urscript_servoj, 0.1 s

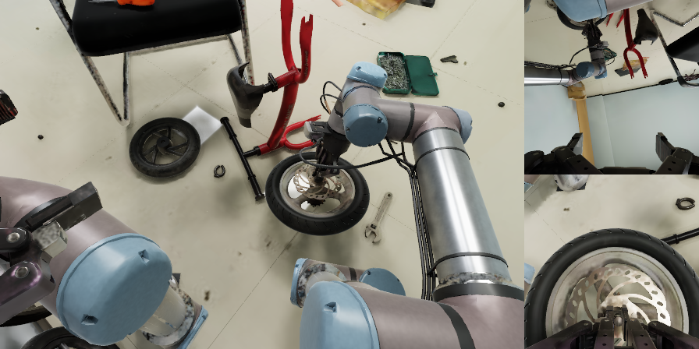R joints 81 -107 116 -83 -80 74, 305 -174 226, -26 20 -94, 96 14 -24, 11. L joints -120 -96 31 51 -82 -165, 11 106 785, 77 -59 -23, 63 75 20, 88. Camera -95 -36 939, 49 3 -87, 3 -100 -1
servoj([1.4217, -1.8622, 2.0331, -1.4417, -1.4038, 1.2936]) # right
rq_move(222) # right
servoj([-2.0858, -1.6674, 0.5367, 0.8930, -1.4391, -2.8875]) # left
rq_move(0) # left

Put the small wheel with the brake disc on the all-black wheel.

servoj([1.6706, -1.8911, 2.0531, -1.5357, -1.3129, 1.6064]) # right
rq_move(255) # right
servoj([-2.0858, -1.6671, 0.5367, 0.8930, -1.4381, -2.8874]) # left
